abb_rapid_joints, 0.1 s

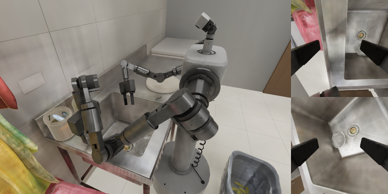R joints 155 -110 -79 -42 15 120 -40, 470 9 370, -33 45 -83, 79 -35 -51, 94. L joints -133 -77 114 -113 -45 140 -47, 482 417 442, 2 -3 -100, -1 -100 3, 94. Camera 9 804 1052, 31 -76 -56, -93 -38 0
T_ROB_R: MoveAbsJ [155.4,-110.3,-78.6,-42.2,15.2,119.6,-39.6], vmax, fine, tool0;
T_ROB_R: g_MoveTo 94.0;
T_ROB_L: MoveAbsJ [-133.5,-76.6,113.6,-112.9,-45.4,140.1,-47.3], vmax, fine, tool0;
T_ROB_L: g_MoveTo 94.0;

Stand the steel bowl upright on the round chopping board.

T_ROB_R: MoveAbsJ [155.9,-112.6,-78.3,-39.7,13.8,119.0,-40.9], vmax, fine, tool0;
